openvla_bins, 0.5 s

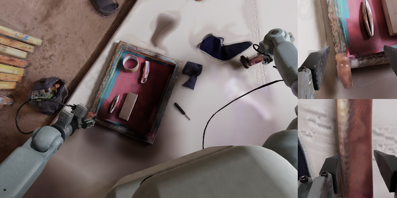R 585 -209 1223, 24 8 97, 40 90 -17, 42. L -268 63 1066, 26 -26 93, 87 49 -11, 68. Camera 1206, 0 -22 -98

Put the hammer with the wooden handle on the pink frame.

78 143 110 128 124 108 0 128 128 128 128 128 128 172
